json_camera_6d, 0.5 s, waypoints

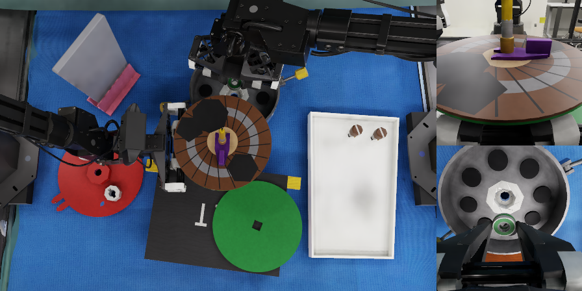R 30 -118 710, 2 22 98, 96 26 -7, 27. L 4 3 669, 100 -1 -3, 0 97 -23, 7. Camera 792, -2 -21 -98
{"right": {"position": [0.030, -0.118, 0.710], "rotation": [0.265, -0.942, 0.206, 0.964, 0.255, -0.074], "gripper": 0.027}, "left": {"position": [0.004, 0.003, 0.669], "rotation": [-0.029, -0.225, -0.974, 0.003, 0.974, -0.225], "gripper": 0.007}}

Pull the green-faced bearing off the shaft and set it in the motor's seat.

{"right": {"position": [0.033, -0.109, 0.759], "rotation": [0.326, -0.926, 0.190, 0.945, 0.314, -0.092], "gripper": 0.000}, "left": {"position": [0.004, 0.003, 0.669], "rotation": [-0.029, -0.229, -0.973, 0.008, 0.973, -0.229], "gripper": 0.000}}
